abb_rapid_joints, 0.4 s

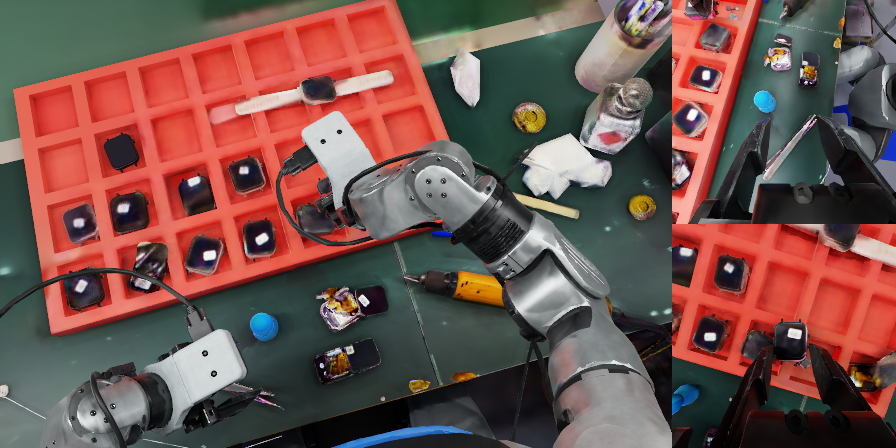R joints -52 -22 28 11 92 69 -57, 334 -54 55, 42 14 -89, 30 -95 0, 36. L joints 4 63 -9 -44 -17 41 -54, 167 101 67, 12 -65 -75, -98 -21 2, 48. Camera 102 14 716, 29 -8 -96, -26 -97 0
T_ROB_R: MoveAbsJ [-51.8,-22.5,27.8,11.5,92.2,69.2,-56.9], vmax, fine, tool0;
T_ROB_R: g_MoveTo 36.4;
T_ROB_L: MoveAbsJ [4.1,63.1,-8.6,-43.9,-17.4,40.8,-53.9], vmax, fine, tool0;
T_ROB_L: g_MoveTo 47.6;

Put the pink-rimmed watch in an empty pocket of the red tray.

T_ROB_R: MoveAbsJ [-55.1,-22.3,26.8,19.5,88.7,65.9,-54.1], vmax, fine, tool0;
T_ROB_R: g_MoveTo 25.9;
T_ROB_L: MoveAbsJ [2.7,60.4,-13.3,-46.0,-15.9,42.8,-51.1], vmax, fine, tool0;
T_ROB_L: g_MoveTo 47.8;
